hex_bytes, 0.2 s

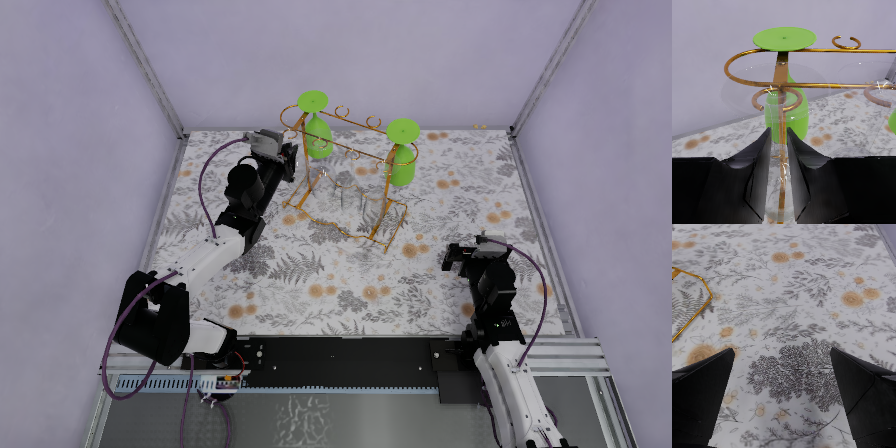R 328 835 416, 4 19 98, 100 -2 -4, 90. L -110 647 589, 37 -14 92, 93 1 -38, 14. Camera 940, -1 86 50, 100 1 0

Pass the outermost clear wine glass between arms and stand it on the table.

8008008008008008000187F88017FA800800800FFF
